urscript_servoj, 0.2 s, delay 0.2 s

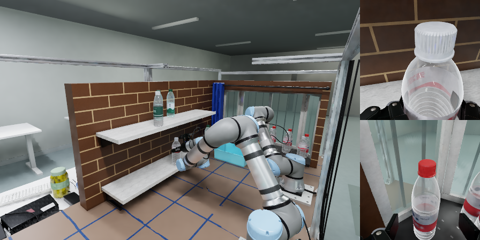R joints 49 -46 85 -191 -111 12, 677 -919 213, 38 -82 -42, -91 -41 -1, 88. L joints -110 -127 -97 17 98 -4, 740 4 233, 89 -18 -43, -20 -98 -1, 64. Camera -125 1032 774, 61 -76 -22, -78 -62 0
servoj([0.8528, -0.7970, 1.4836, -3.3422, -1.9379, 0.2074]) # right
rq_move(0) # right
servoj([-1.9186, -2.2090, -1.6917, 0.2963, 1.7058, -0.0619]) # left
rq_move(68) # left

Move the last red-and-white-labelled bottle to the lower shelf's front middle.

servoj([-1.9203, -2.2187, -1.6883, 0.3054, 1.7069, -0.0624]) # left
rq_move(186) # left
